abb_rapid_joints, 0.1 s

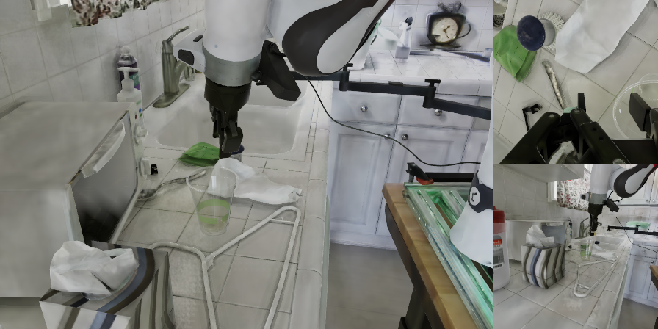R joints -5 -1 6 -137 -34 139 7, 516 -63 354, 13 -38 -92, -28 87 -40, 51. Camera 453 636 673, 2 -89 -46, -100 -2 0
MoveAbsJ [-5.4,-1.2,5.5,-137.2,-34.0,138.8,7.4], vmax, fine, tool0;
g_MoveTo 50.6;

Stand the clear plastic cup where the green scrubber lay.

MoveAbsJ [-0.5,6.2,9.9,-124.1,-27.2,123.9,25.5], vmax, fine, tool0;
g_MoveTo 50.2;
